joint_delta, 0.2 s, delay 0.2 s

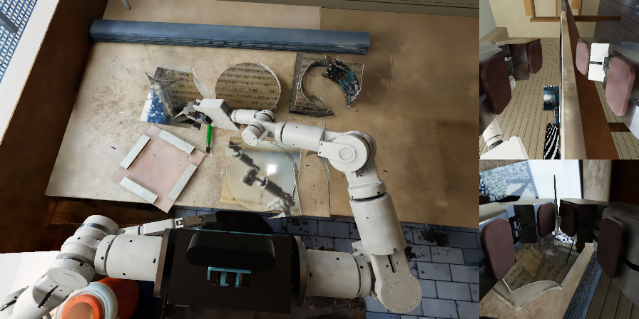R joints 16 111 -38 -62 -34 -5 71, 611 272 70, 29 79 -53, 22 49 85, 17. L joints 129 46 -55 -102 29 -50 64, 146 98 5, 25 -97 1, 3 0 -100, 51. Camera 68 -9 1088, 31 2 -95, 8 -100 1

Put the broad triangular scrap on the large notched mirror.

R467507487507480516505501 L500500500500500500500499
